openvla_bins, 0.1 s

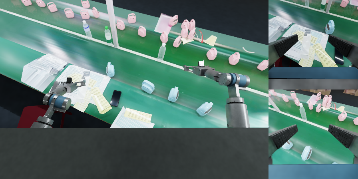R 400 -166 904, -1 -34 94, 100 -2 0, 92. L -409 -64 938, -2 -30 95, 100 -2 2, 93. Base. Camera 1054, 0 -48 -88

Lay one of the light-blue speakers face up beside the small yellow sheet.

128 128 128 128 128 128 252 128 128 128 128 128 128 254 128 128 129
